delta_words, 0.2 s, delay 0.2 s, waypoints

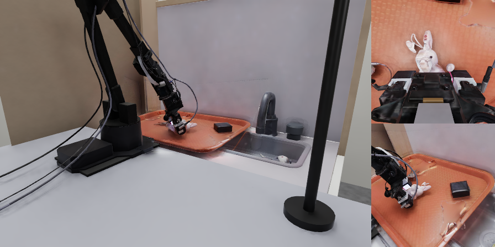R -28 228 724, 32 94 9, 32 -2 -95, 41. Camera 257, 0 29 96, 100 1 0

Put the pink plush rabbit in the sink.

R right 1 down 1 near 1 cw 1 close 19
